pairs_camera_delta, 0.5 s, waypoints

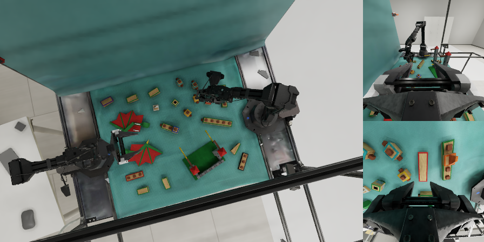R 148 -114 1454, -2 12 99, 99 16 0, 49. L -195 95 1185, 97 -24 1, 24 96 -14, 66. Camera 1495, 1 -12 -99

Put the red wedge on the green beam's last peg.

R: position x=+2 y=+4 z=+48 rotation rx=+0.2 ry=+0.5 rz=-0.4 grip=+1 | L: position x=+0 y=+0 z=+0
